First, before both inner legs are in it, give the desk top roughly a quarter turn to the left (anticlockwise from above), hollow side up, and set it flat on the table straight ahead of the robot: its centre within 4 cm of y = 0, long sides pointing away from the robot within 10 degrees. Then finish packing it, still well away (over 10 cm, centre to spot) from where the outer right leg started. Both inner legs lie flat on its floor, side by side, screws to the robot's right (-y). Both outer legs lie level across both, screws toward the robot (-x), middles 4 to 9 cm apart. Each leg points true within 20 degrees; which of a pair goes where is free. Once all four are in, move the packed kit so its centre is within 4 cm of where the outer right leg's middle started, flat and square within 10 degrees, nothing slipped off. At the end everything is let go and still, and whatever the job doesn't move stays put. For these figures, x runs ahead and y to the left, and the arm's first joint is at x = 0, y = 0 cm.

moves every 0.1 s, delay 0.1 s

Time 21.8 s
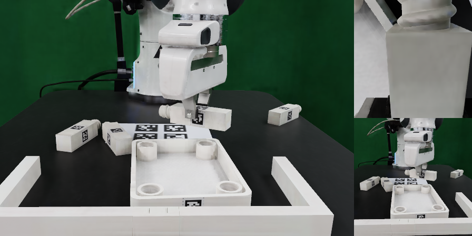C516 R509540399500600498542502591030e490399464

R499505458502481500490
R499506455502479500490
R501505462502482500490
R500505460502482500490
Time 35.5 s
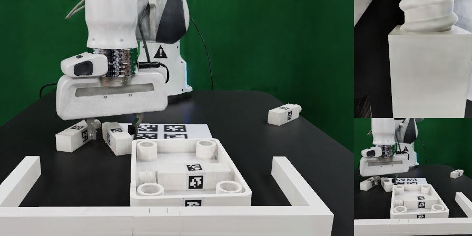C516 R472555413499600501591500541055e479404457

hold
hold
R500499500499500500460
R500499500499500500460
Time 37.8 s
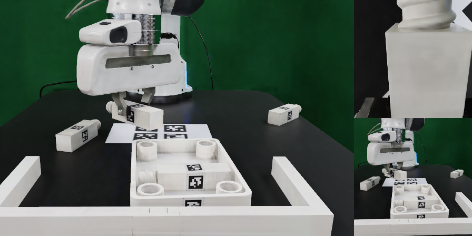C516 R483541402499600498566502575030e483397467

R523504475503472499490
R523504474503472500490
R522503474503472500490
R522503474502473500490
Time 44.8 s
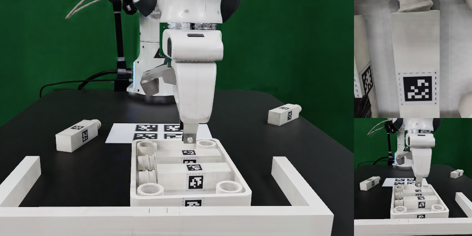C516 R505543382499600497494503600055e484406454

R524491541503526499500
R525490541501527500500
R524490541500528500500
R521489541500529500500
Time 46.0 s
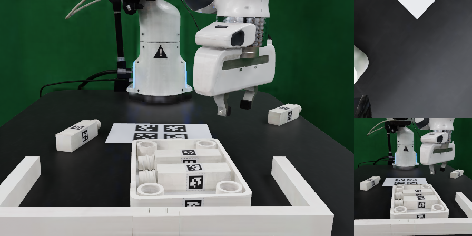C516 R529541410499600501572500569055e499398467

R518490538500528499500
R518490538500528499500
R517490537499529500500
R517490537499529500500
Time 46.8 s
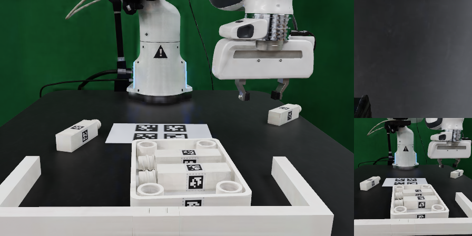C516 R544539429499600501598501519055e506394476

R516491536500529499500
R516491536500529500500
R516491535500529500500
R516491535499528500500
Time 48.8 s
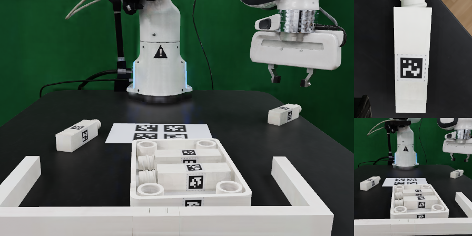C516 R566537457500600500576500435055e513392488

R496493507
R495493506
R495493506
R495494506
R494494506
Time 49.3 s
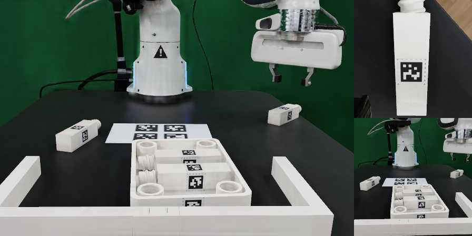C516 R567537458500600500574500433055e513392488

R495495505
R496497503
R498499501
R499500499
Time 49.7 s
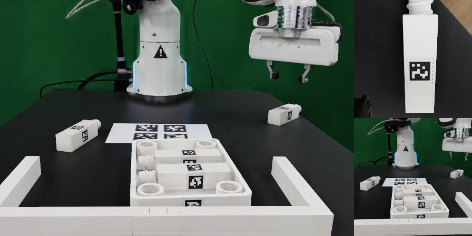C516 R566535460500600500574500432055e511391491

R500502499
R501502499
R501502499
R501502499
R501502499
R501502499
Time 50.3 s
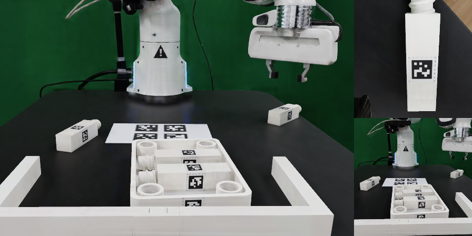C516 R565535460500600500574500432055e511391491

R501502499
R501502499
R502515499
R502528500
R503527499
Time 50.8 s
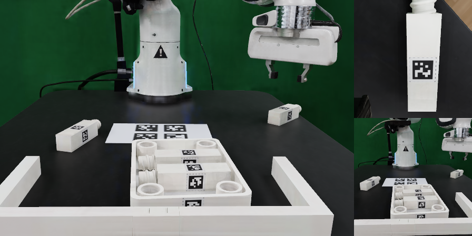C516 R565536460500600500574501433055e512391490

R505533499
R507533498
R508532498e539521485
R507526499e534518492
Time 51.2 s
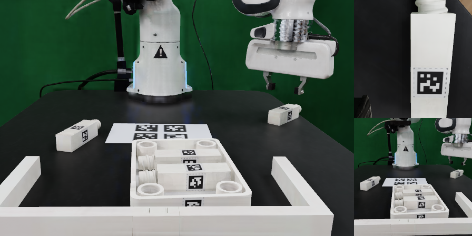C516 R564543460499600501574502433055e518395485

R507522499
R506518499
R505516496
R503514495
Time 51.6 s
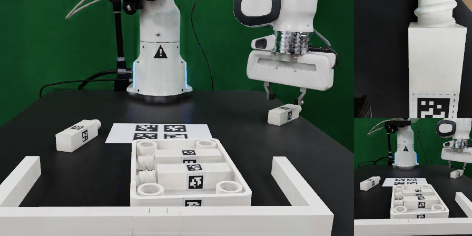C516 R565549461499600502574502433055e525399483

R503514495
R503514495
R503514496
R503513496
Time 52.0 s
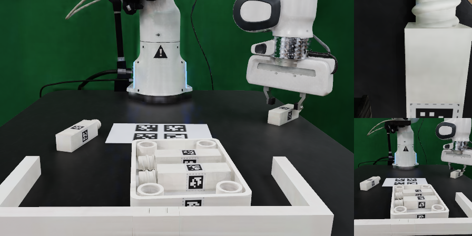C516 R565552461499600502574502433055e528401481

R503510496
R503507496e512507501
R503505496e510505503
R504504497
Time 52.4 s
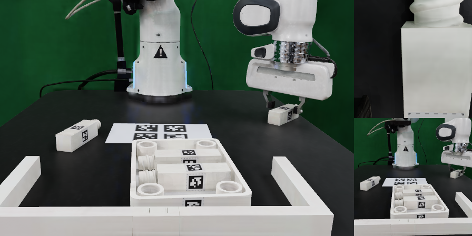C516 R565554461499600502574502432055e530402480

R503504499
R501503498
R500502498
hold
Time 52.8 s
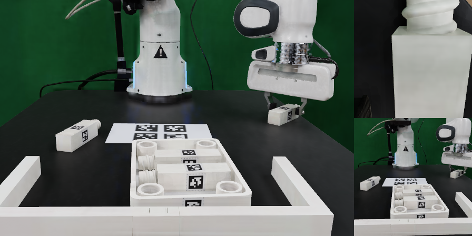C516 R566554460500600501574501433055e532403481

hold
hold
hold
hold
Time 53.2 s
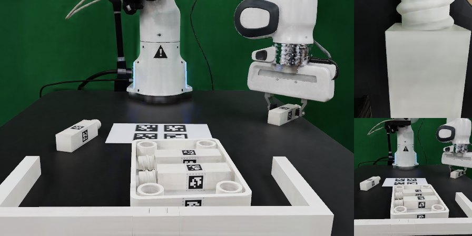C516 R566555460500600500574500433055e532404481

R500499501500501500460
R499499501500501500460
R499499500500501500475
R499499500500500500487
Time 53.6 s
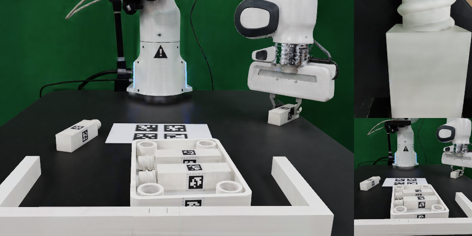C516 R566555460500600500574500432030e532403481

R499499500500500500487
R499499500500500500487
R499479500
R499459500
R498455499
R495455500
R490464499
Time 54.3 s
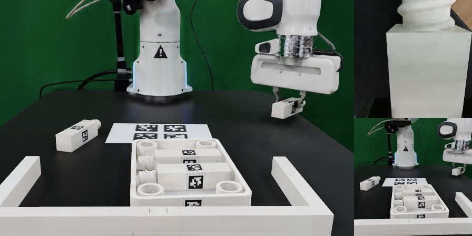C516 R567550459500600500574500432030e529401483

R487475498501498501490
R481484489501494501490
R477489479501491501490
R472492468501489501490
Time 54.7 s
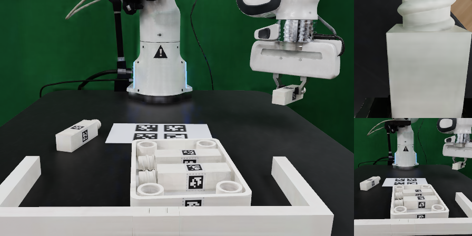C516 R566542457501600500575499434030e520395487

R469492461501489501490
R468492459501488501490
R477492471501492501490
R480491471501491501490
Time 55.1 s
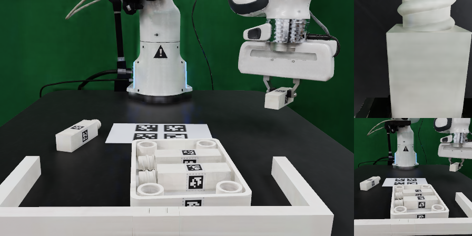C516 R557542446501600500582499443030e517395483

R481491469501490501490
R478491463501488501490
R482492470501491501490
R480493468501491501490
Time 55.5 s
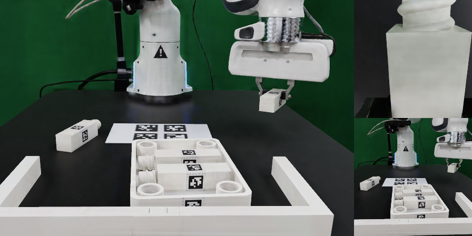C516 R552541438501600500587499450030e514395481

R480494466501490501490
R477494462501488501490
R482495469501491501490
R481497467502491502490
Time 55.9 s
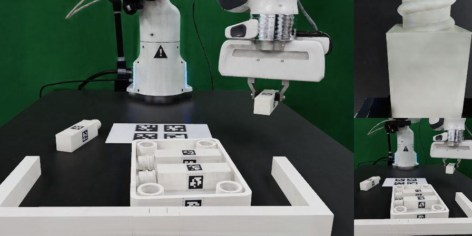C516 R545539427501600499592499460030e511395478

R480498466502490502490
R478499460502489502490
R482501468502491501490
R480502465502491502490
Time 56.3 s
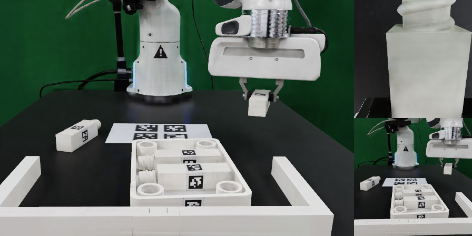C516 R540538418501600499595499469030e508395475

R479503464502490502490
R478502459502488501490
R482502467502491501490
R481502465502491501490
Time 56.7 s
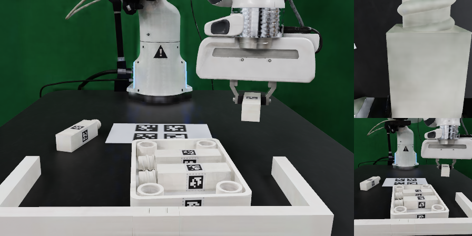C516 R534537410501600499597499477030e506396472

R481503464502490501490
R479502460502488501490
R483502468502491501490
R482503466502491501490
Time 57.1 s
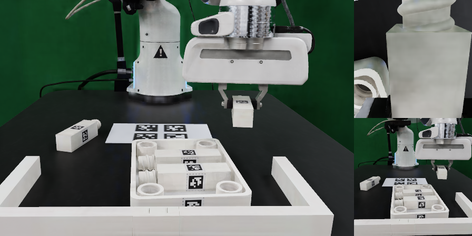C516 R527537398501600499599499488030e504398468

R481503464502490501490
R479502459502488501490
R483502467502491501490
R483503466502491501490
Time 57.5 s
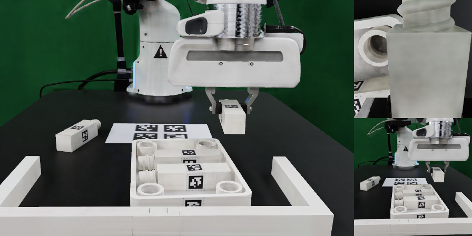C516 R521537389500600498600500497030e502400464

R484503468503490501490
R485503469503490501490
R488503475502492501490
R491504482502495501490
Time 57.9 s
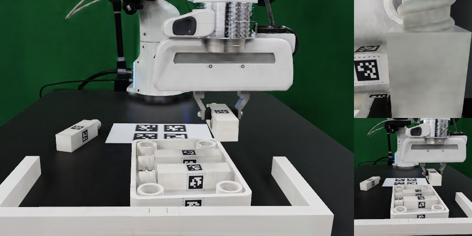C516 R516536381501600499600500506030e501402460

R495506489502496501490
R497506493502497501490
R498508494502498501490
R497510495502498501490
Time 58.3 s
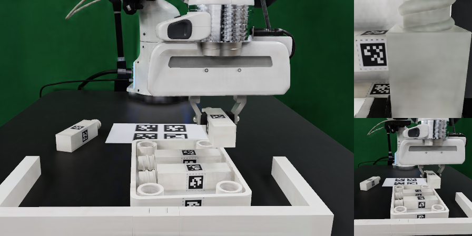C516 R515538378501600499600500508030e500404457

R497513495
R497515495
R497514494
R498514493
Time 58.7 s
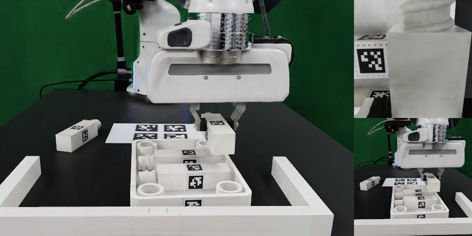C516 R515540378500600500600500509030e501405456

R498513493
R498513493
R498513494
R498510494
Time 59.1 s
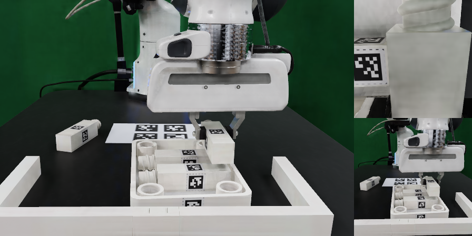C516 R515543378500600501600500509030e501407454

R498507494
R498504493
R498503493
R498502494
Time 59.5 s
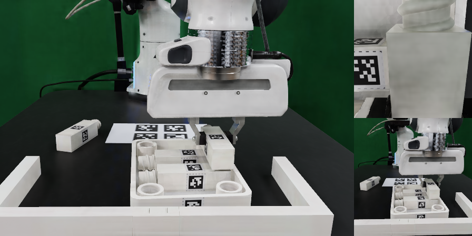C516 R515545378500600501600500509030e501408452

R498502497
R500502499
hold
hold
